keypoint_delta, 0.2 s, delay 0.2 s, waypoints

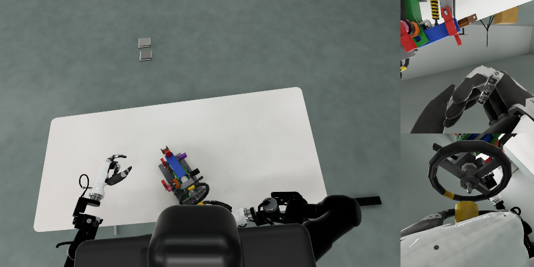R -12 1035 174, -83 -15 54, -48 68 -55, 30, tips -36 119 222, -30 166 204, -40 120 159, -60 125 150, -80 130 142. L -299 1015 340, 85 1 53, -53 -4 85, 42, tips 36 116 225, 30 173 207, 41 123 159, 61 128 151, 82 135 145. Camera 1224, -1 91 41, 100 2 0

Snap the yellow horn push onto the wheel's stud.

R498508502486520483515480516t500500500m500500500l500500500 L500500500497501504502501496t500501500i500500500
